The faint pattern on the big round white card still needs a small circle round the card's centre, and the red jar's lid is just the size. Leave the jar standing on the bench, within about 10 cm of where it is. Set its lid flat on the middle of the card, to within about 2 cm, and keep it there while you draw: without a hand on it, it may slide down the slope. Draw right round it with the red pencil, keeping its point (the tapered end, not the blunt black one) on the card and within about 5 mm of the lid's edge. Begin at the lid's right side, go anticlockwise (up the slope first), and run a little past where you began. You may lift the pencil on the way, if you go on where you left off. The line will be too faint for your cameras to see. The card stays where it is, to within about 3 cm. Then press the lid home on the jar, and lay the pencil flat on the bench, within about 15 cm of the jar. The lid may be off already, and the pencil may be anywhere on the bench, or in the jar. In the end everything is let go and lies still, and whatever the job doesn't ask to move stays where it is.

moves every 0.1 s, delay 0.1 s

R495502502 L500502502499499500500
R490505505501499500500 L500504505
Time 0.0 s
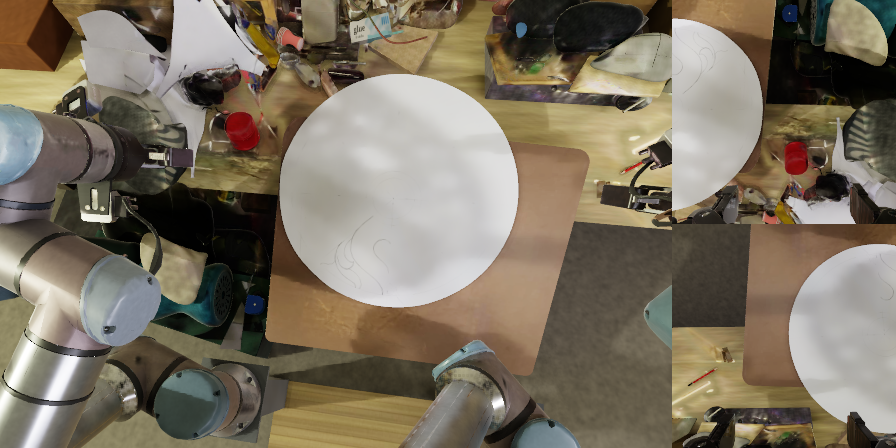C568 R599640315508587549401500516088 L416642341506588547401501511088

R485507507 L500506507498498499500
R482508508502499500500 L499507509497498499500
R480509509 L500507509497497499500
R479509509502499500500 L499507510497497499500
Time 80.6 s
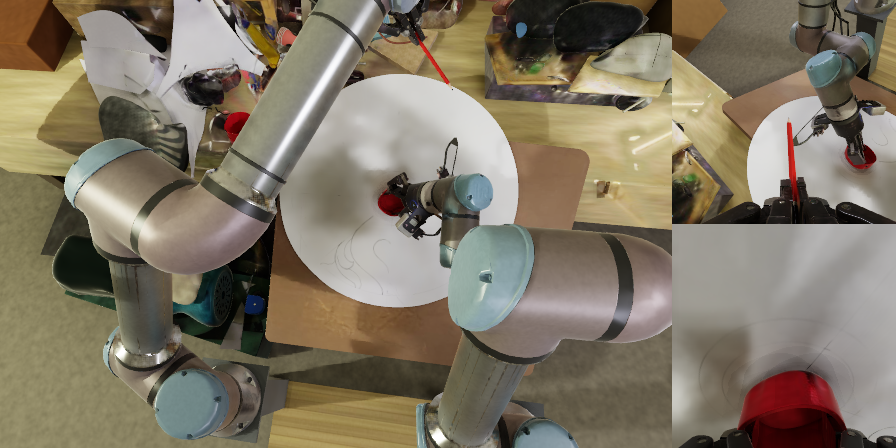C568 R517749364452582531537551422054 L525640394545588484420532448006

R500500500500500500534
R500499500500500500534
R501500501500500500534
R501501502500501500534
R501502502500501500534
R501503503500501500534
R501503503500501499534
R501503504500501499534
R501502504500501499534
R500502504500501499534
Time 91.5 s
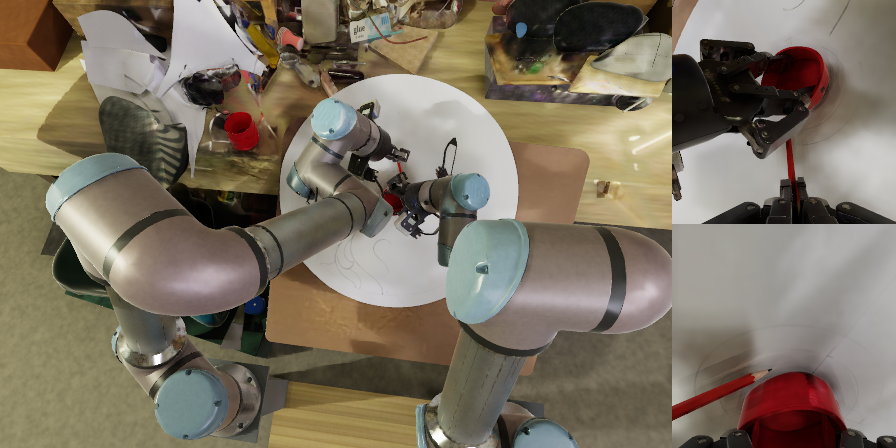C568 R517751366453582531536550422054 L522722382548585524419532550006

R502501501500500500534 L474501499502475490495
R502501501500501500534 L474502498501475490495
R502501501500501499534 L474503496501475490495
R502501501500501499534 L475504495501475490495
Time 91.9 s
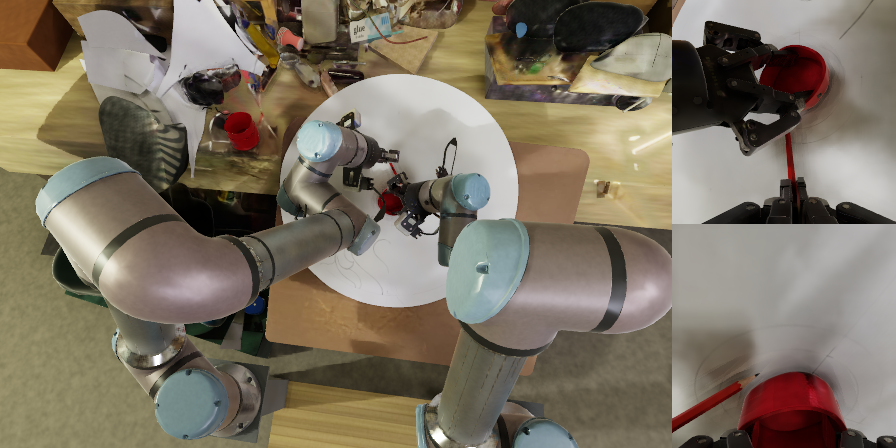C568 R517751366453582531536551422054 L516721382549580535414538533006

R502501501500500499534 L475504494501475490495
R502501501500500499534 L475505493501475490495
R502500501500500500534 L476506492500476490495
R502500501500500500534 L476507491500476489495
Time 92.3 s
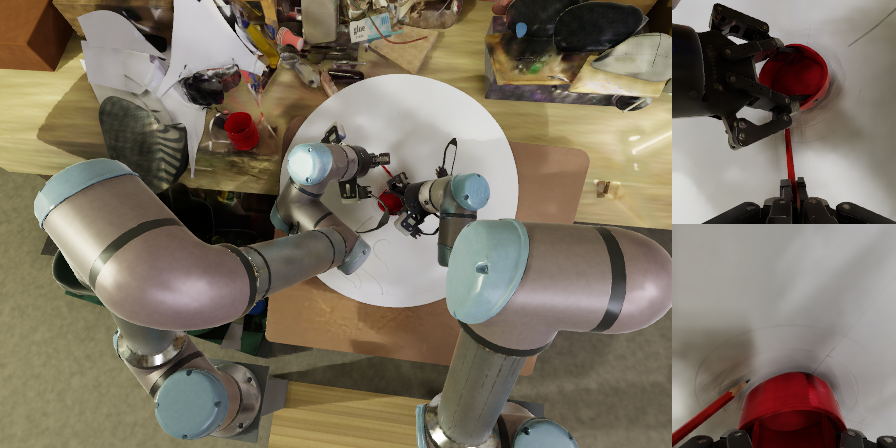C568 R517751366453582532536551422054 L510722381547575546412546515006

R502500501500500500534 L476507490500476489495
R502500501500500500534 L478508489500475489495
R502501501500500500534 L478509488499475489495
R502501501500500499534 L480510487499475489495
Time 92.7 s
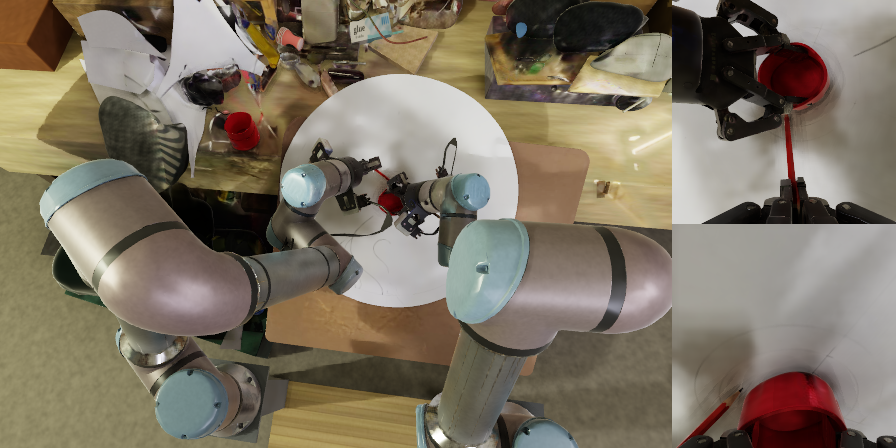C568 R517751366453582531536551422054 L505723378544571555416554498006

R502501501500500499534 L480510487498475489495
R502501501500500499534 L481511486498476489495
R502501501500501499534 L482512485498476489495
R502500501500501500534 L483512484498476489495
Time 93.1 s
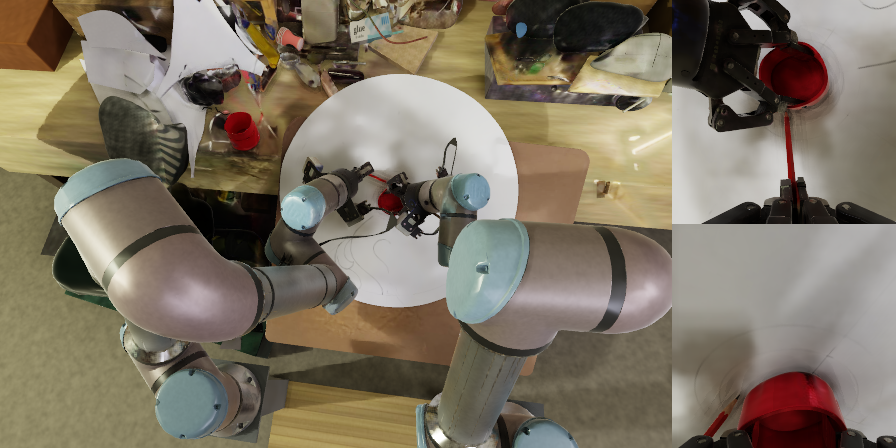C568 R517751366453582531536551422054 L500725375538568563424562480006

R502500501500501500534 L485513484498476488495
R502500501500500500534 L486513483497476488495
R502500501500500500534 L487513482497476488495
R502500501500500500534 L488514481497476488495
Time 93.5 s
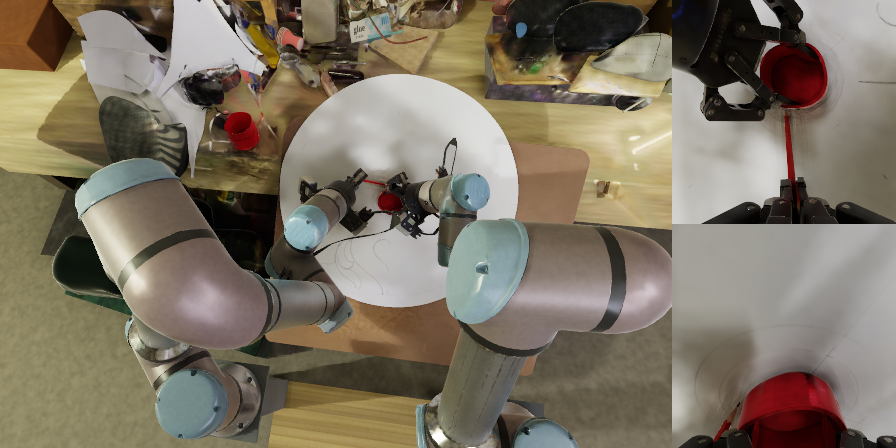C568 R517751366453582532536551422054 L496727372532565569436568465006

R502501501500500500534 L489514481498476489495
R502501501500500499534 L490515480498476489495
R502501501500500499534 L491515480498477489495
R502501501500500499534 L492515480498477489495
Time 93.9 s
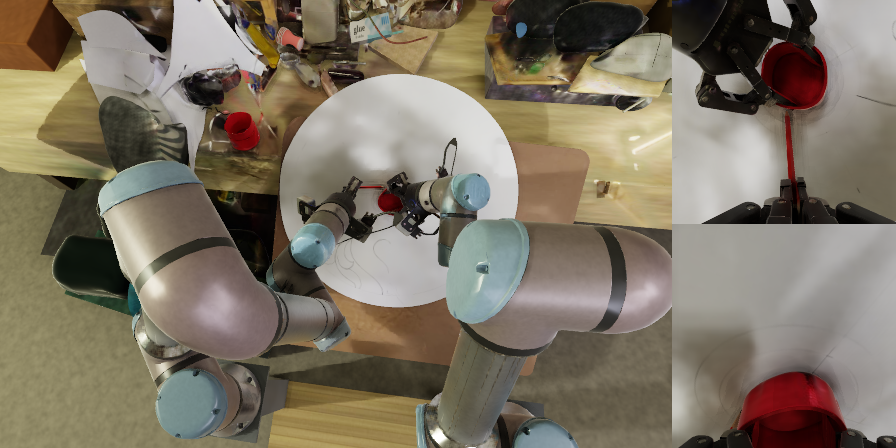C568 R517751366453582532536551422054 L493731367523564573454574451006

R502501501500500499534 L493515480499478489495
R502501501500500500534 L494515480499478489495
R502500501500500500534 L496515480500479489495
R502500501500501500534 L497516479500479489495
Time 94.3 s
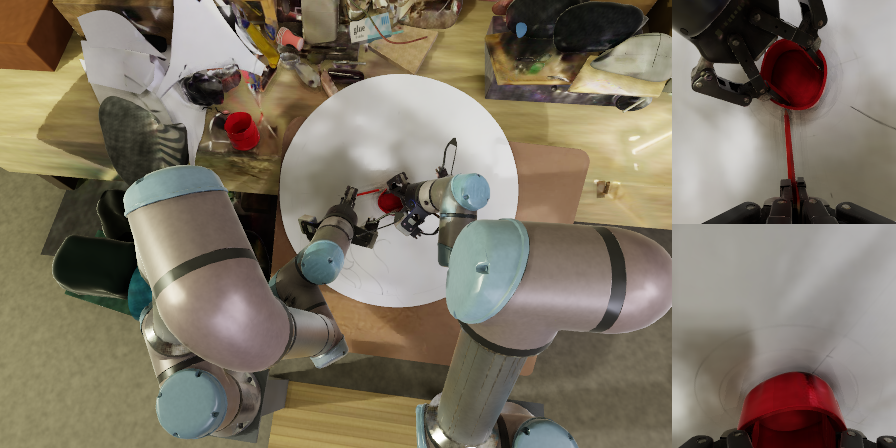C568 R517751366453582532536551422054 L492733363516563576469576443006

R502500501500501500534 L498516479500480489495
R502500501500501500534 L499516479500480489495
R502500501500500500534 L500516480501481489495
R502501501500500499534 L501516480501481489495
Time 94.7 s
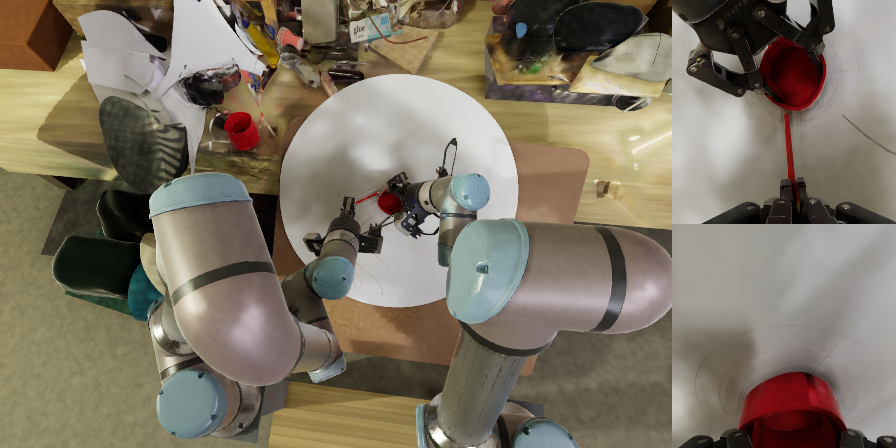C568 R517751366453582532536551422054 L491737358509562578487579440006

R502501501500500499534 L502517480501482489495
R502501501500500499534 L503517480502482489495
R502501501500500499534 L503517480502483489495
R502501501500500500534 L504517480502483489495
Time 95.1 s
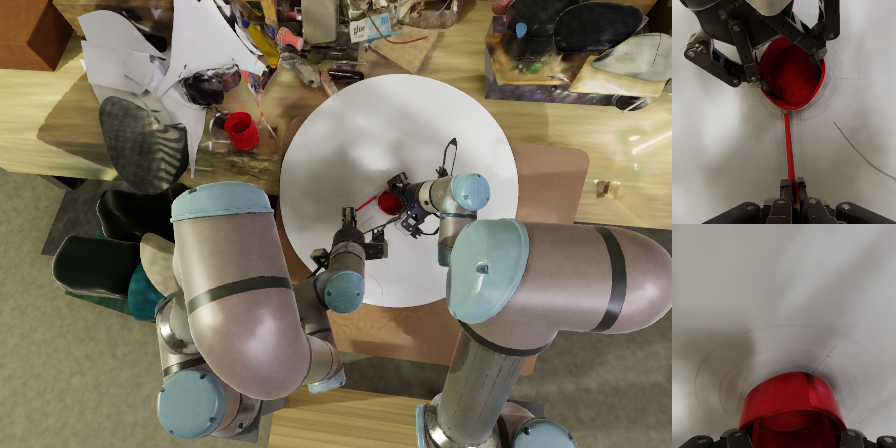C568 R517751366453582532536551422054 L491740353502560580504580440006

R502500501500500500534 L505517481502484489495
R502500501500500500534 L506518481502484488495
R501500501500500500534 L506517482502484488495
R501500501500501500534 L508517483502485487495
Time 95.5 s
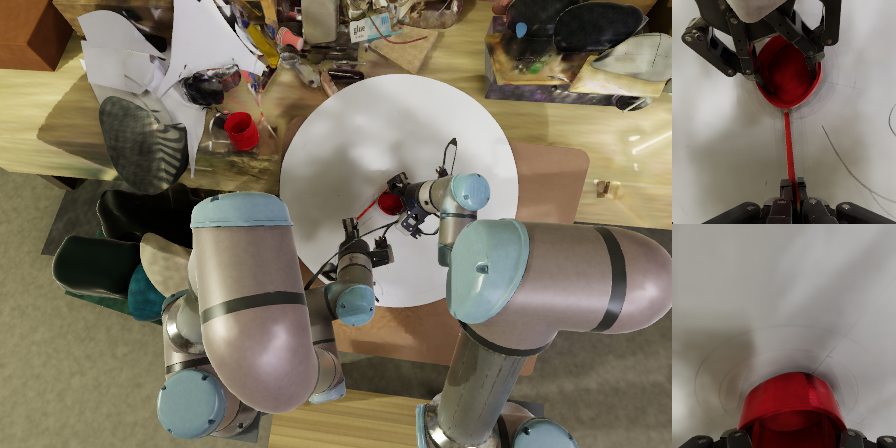C568 R517751366453582532536551422054 L492744349497559581520579443006

R501501501500501500534 L509517483502485486495
R501501501500501500534 L510517483502485486495
R501501501500500499534 L511517484502485486495
R502501501500500499534 L509513487501488489495
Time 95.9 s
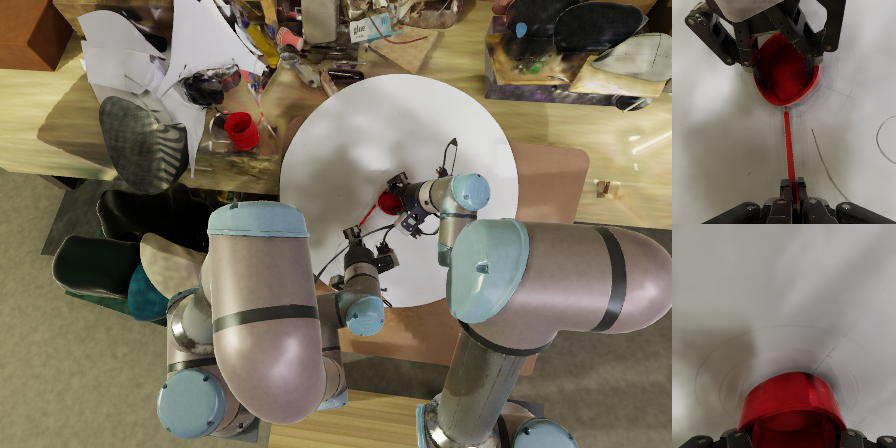C568 R517751366453582532536551422054 L494748345493558581536577448006

R502501501500500499534 L509512489501489489495
R502501501500500499534 L509511490501490490495
R502500501500500500534 L509510490501491490495
R502500501500500500534 L510510491501491491495
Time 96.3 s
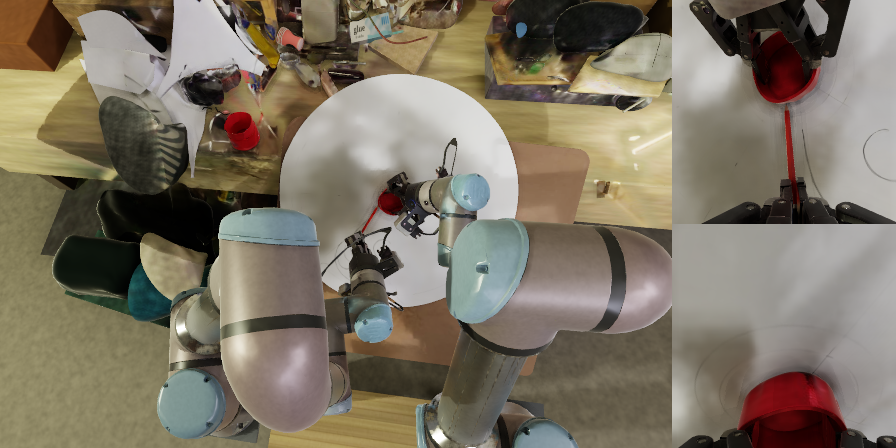C568 R517751366453582532536551422054 L496750342491558581549574453006

R502501501500500500534 L510510491500491491495
R502501501500500500534 L510509492500492491495
R501501501500500500534 L509508493500492492495
R501501501500500499534 L509508493500493492495
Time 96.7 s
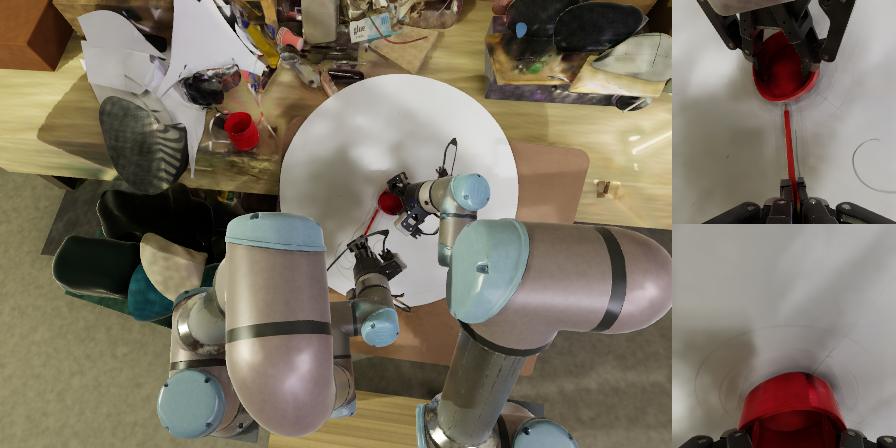C568 R517751366453582532536551422054 L498752340489558581558570457006

R501501501500500499534 L508507493500494493495
R501501501500500499534 L508507494500494494495
R502500501500500499534 L508507494500495494495
R502500501500500500534 L507506495500495495495
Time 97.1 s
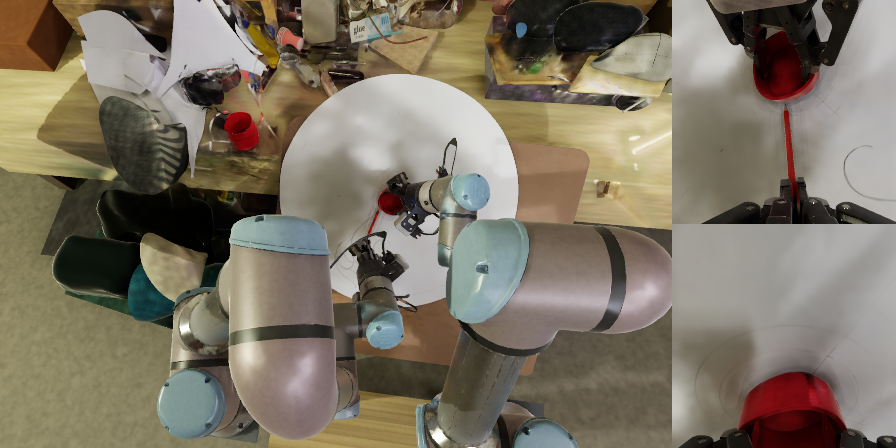C568 R517751366453582532536551422054 L499754339488559580564566461006

R502500501500500500534 L507506495500496495495
R502500501500500500534 L506505496500496496495
R501500501500500500534 L505505496500497496495
R501501501500501500534 L505504497500497497495
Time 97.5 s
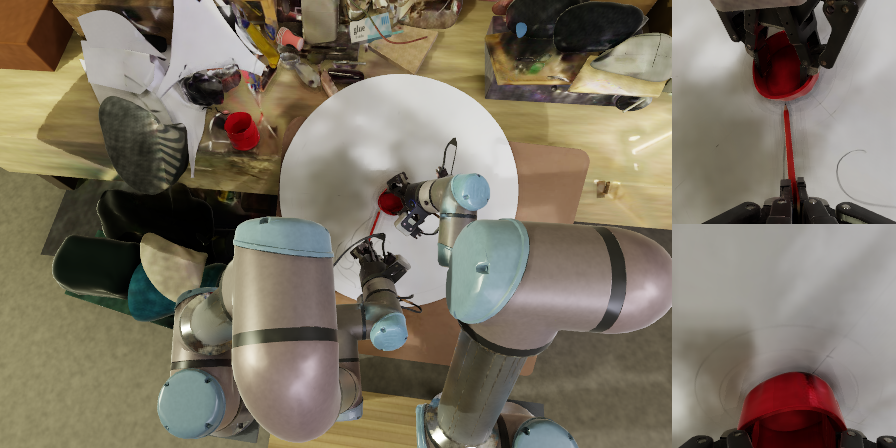C568 R517751366453582532536551422054 L501755338488559580568563464006

R501501501500501500534 L504504497499497497495
R501501501500501500534 L504503497500497497495
R502501501500500500534 L504504497499497497495
R502500501500500500534 L504504497500498497495
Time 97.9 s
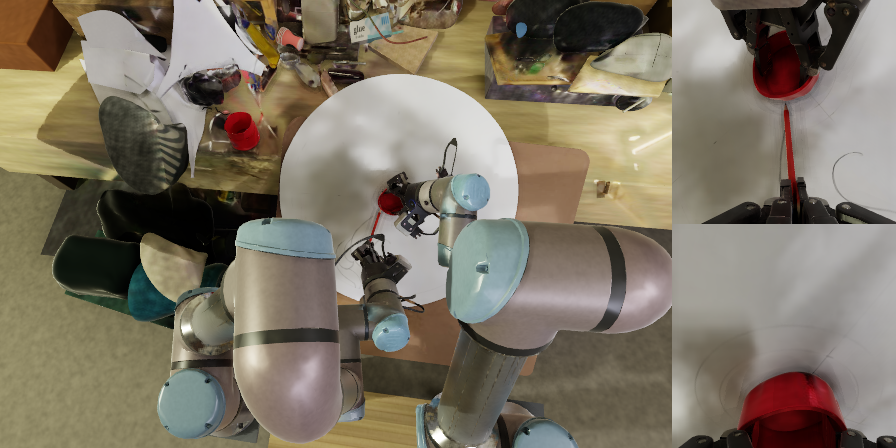C568 R517751366453582532536551422054 L502755337487559580571561466006

R502500501500500499534 L505503497500498497495
R502500501500500499534 L505503498500498497495
R502501501500500499534 L505503498500497497495
R502501501500500499534 L505503498500497497495
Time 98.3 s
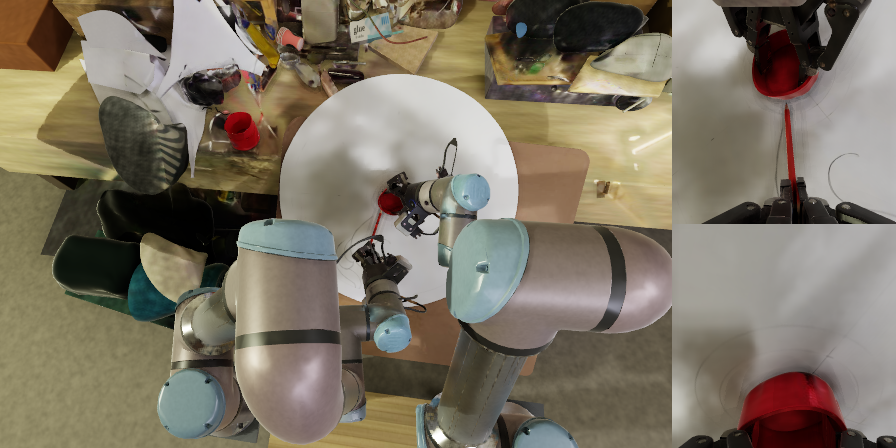C568 R517751366453582532536551422054 L502756336487559579573560467006

R502501501500500500534 L505503497500497497495
R502501501500500500534 L504503498500498497495
R502500501500500500534 L504502498
R501500501500500500534 L503502498
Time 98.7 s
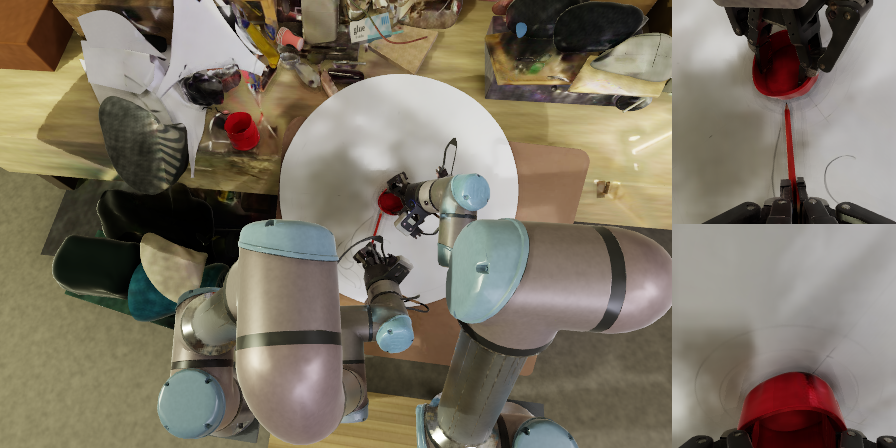C568 R517751366453582532536551422054 L503756336487560579576558469006

R501500501500500500534 L502502499
R501501501500500500534 L502501499
R501501501500500500534 L502501499
R501501501500500500534
R502501501500500499534
R502500501500500499534
R502500501500500499534
R502501500500500499534
R502500500500500500534
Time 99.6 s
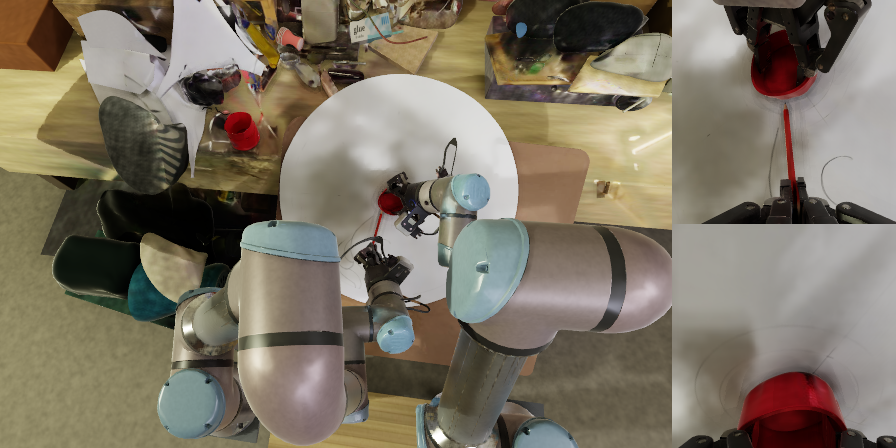C568 R517751366453582532536551422054 L504757336487560579576557469006

R502500501500500500534
R501500501500501500534
R501500501500501500534 L505503498499496496495
R501501501500501500534 L510505495499491492495
R501501501500500500534 L515507494499487487495
R502501500500500499534 L518508492499485484495
R501501500500500499534 L520508492499483482494
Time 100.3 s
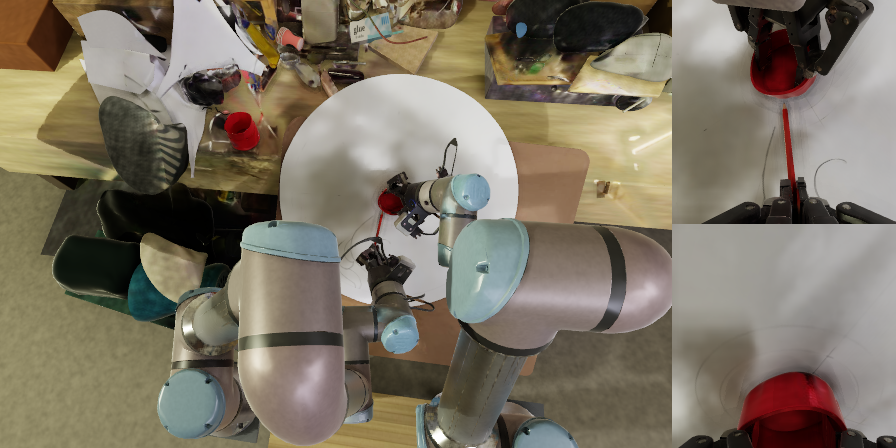C568 R517751366453582532536551422054 L506757335486561578581552473006

R501501500500500499534 L521507492498483481494
R501501500500500499534 L522507493498483481494
R501501500500500500534 L523506493498483481495
R502501500500500500534 L523504494498484480495
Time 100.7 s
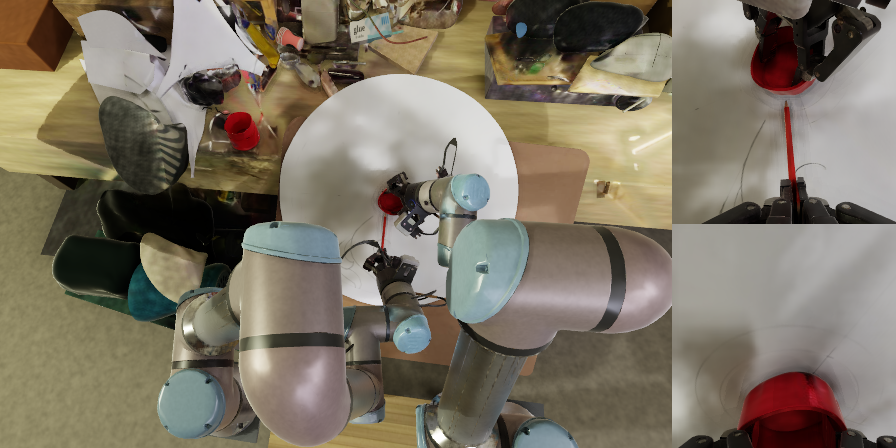C568 R517751366453582532536551422054 L512759333486565575592536486006

R502501500500500500534 L523503496498484480495
R501500500500500500534 L523502497498484479495
R501501500500500500534 L523502498498485479495
R501501500500500500534 L524501499498485479495
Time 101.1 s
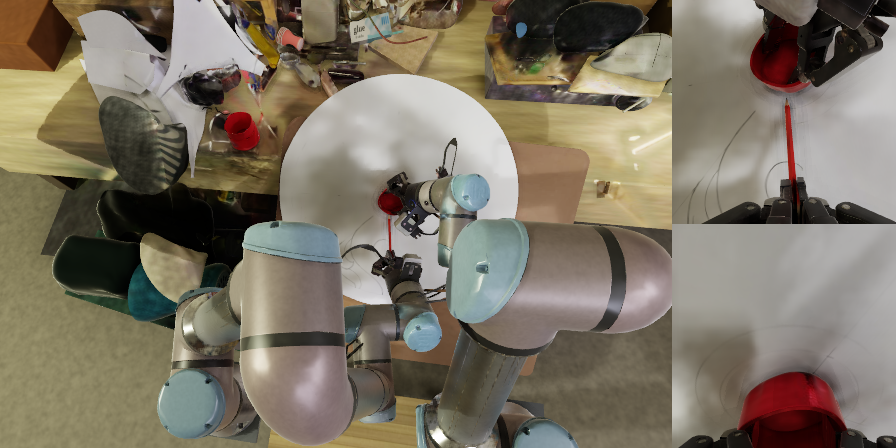C568 R517751366453582532536551422054 L517760331487568572598522497006

R501501500500500500534 L524500499499485479495
R501501500500500500534 L518499500499489484495
R501501501500500500534 L518498501499489484495
R501501501500500500534 L519498501499490483495
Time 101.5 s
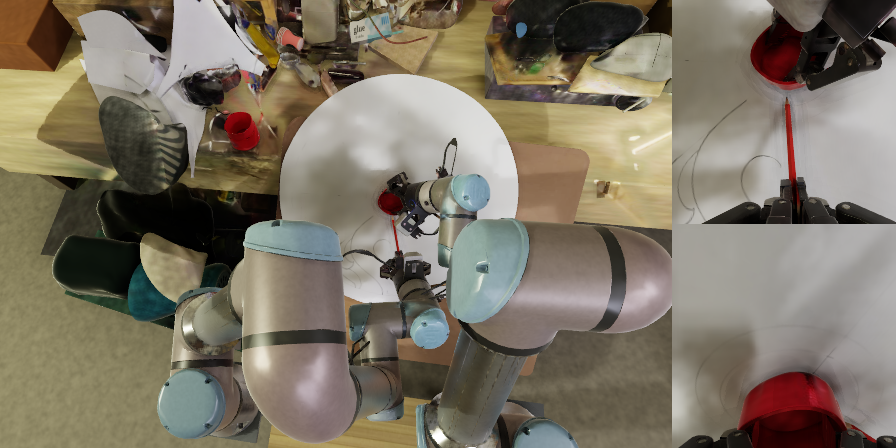C568 R517751366453582532536551422054 L522760331491571570600505508006

R501501501500500500534 L520497502499490481495
R501501500500500500534 L522496503498489480495
R501501500500500500534 L522495504498490479495
R501501500500500499534 L522494505499490479495
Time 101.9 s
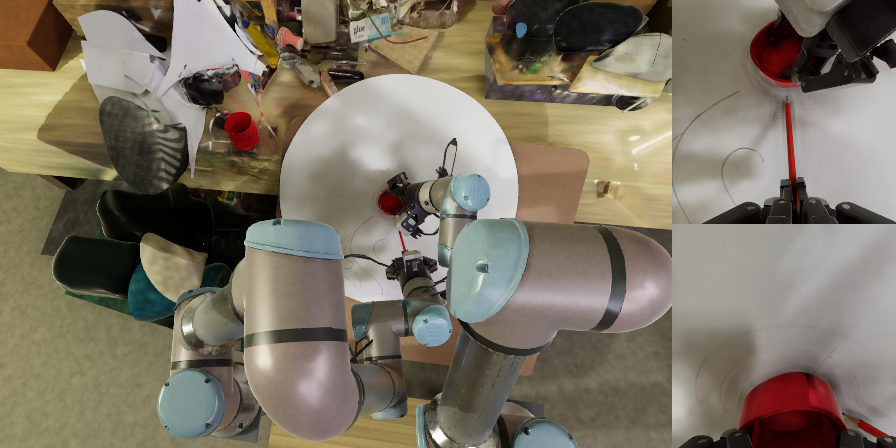C568 R517751366453582532536551422054 L527760331496573568598491516006

R501501500500500499534 L521494505499491480495
R501501500500500499534 L520494506500492480495
R502501500499500499534 L515495505500494485495
R502500500499500500534 L513495506500494485495
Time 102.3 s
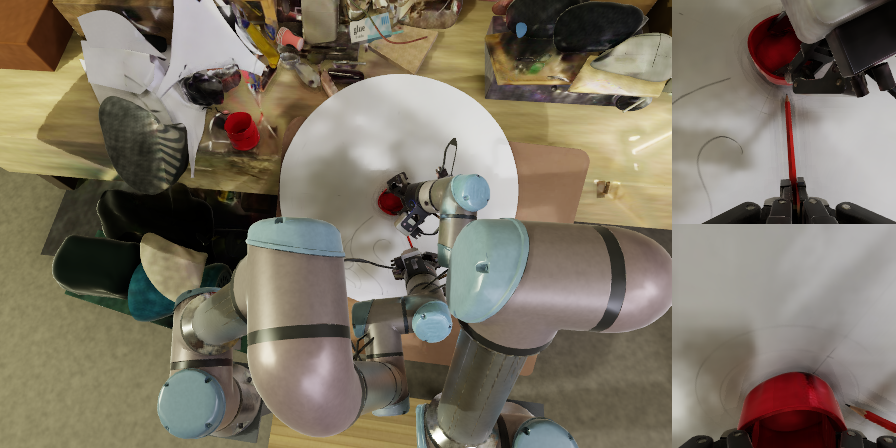C568 R517751366453582532536551422054 L533759332503574567594474524006

R502501500499500500534 L512494506501495486495
R502501501500500500534 L510495506501496488495
R501501501500501500534 L510495506501496487495
R501501501500501500534 L509495507502496488495
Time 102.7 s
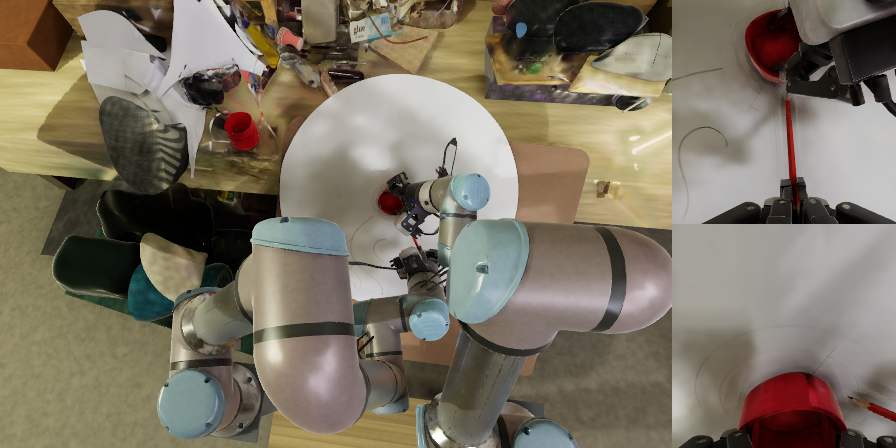C568 R517751366453582532536551422054 L536757333509573568589463527006

R501501501500501500534 L508495507502496488495
R501501501500500500534 L507495507502496488495
R502501500500500500534 L507495507502497489495
R502501500500500499534 L506496507502497490495
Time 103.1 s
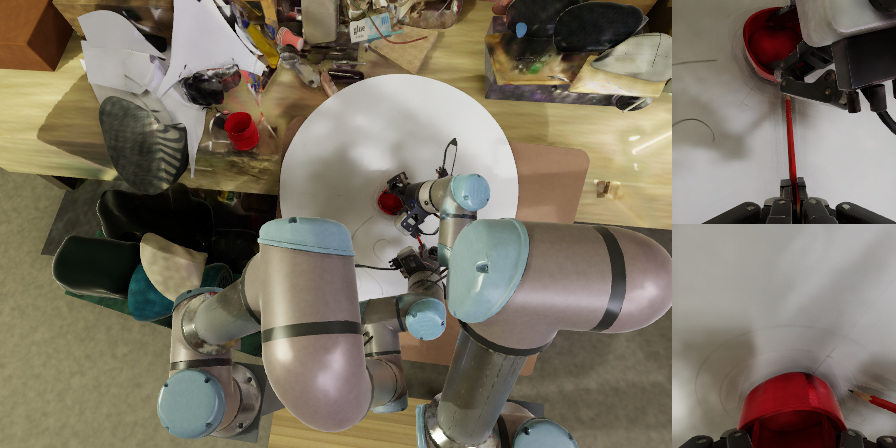C568 R517751366453582532536551422054 L539756334516571569583453530006

R502500500500500499534 L505496506502497491495
R502501500500500499534 L504496506502498492495
R502501500500500499534 L503496506502498493495
R502501500500500500534 L503497506501498493495
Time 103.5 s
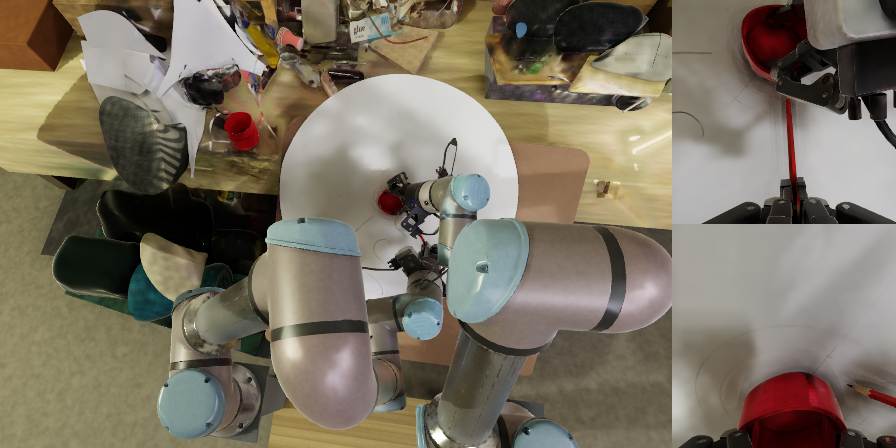C568 R517751366453582532536551422054 L541755335519569570579447530006

R502501500500500500534 L502497505501498494495
R502501500500500500534 L502497505501498495495
R501501500500500500534 L502497505501498495495
R501501501500500500534 L501498504501498496495
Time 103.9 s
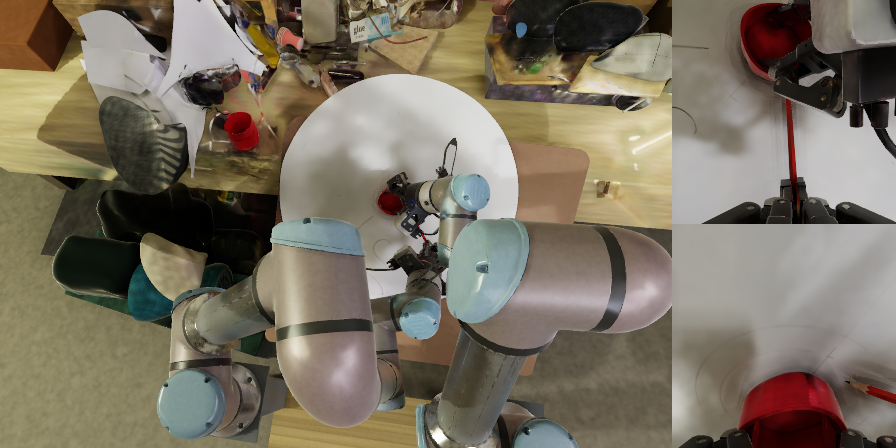C568 R517751366453582532536551422054 L542755336522567571576443531006

R501501501500500500534 L501498504501499496495
R501501501500500500534 L501498504501499496495
R501501500499500500534 L501498504502499496495
R501501500499500499534 L501498505502499496495
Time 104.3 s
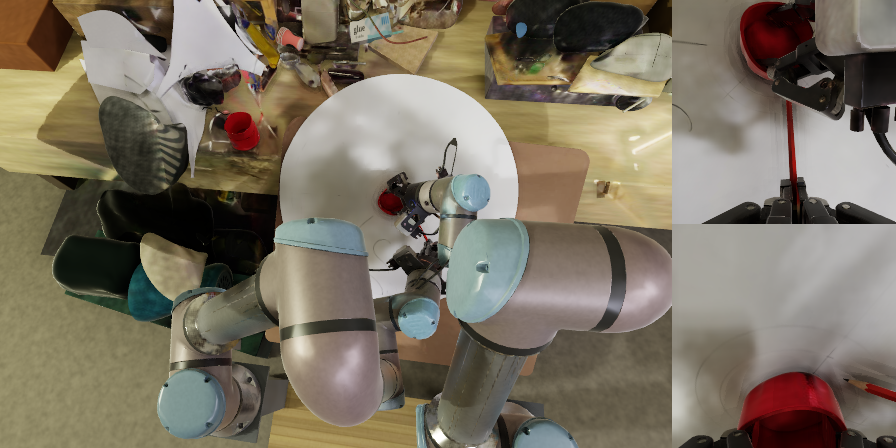C568 R517751366453582532536551422054 L542754336524566571573440531006

R501501500499500499534 L501498505502498496495
R502500500500500499534 L501497505501498497495
R502500500500500499534 L501497505501498496495
R502500500500501500534 L501497505501498496495
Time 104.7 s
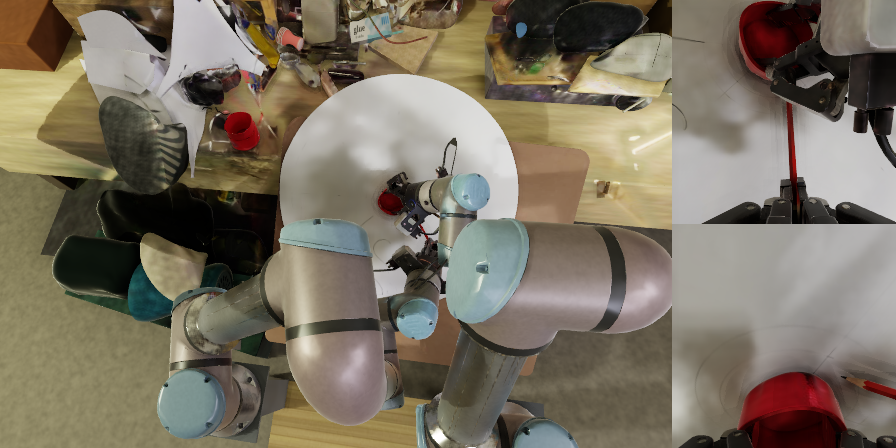C568 R517751366453582532536551422054 L543754337525564572571437531006

R502501500500501500534 L500498504501499497495
R502501501500501500534 L500498503
R502501501500500500534 L499499503
R501501501500500500534 L499499502
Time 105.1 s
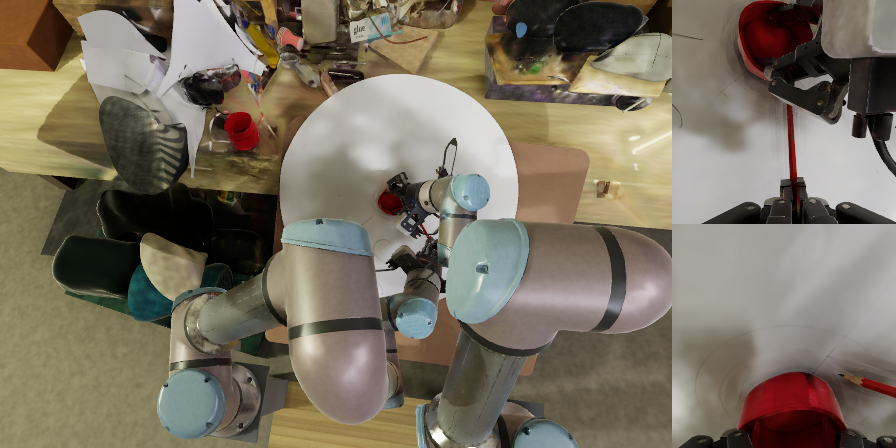C568 R517751366453582532536551422053 L544753338527563573569435532006

R501501501500500500534 L499499502
R501501501500500500534
R501501501500500500534
R501500500500500500534
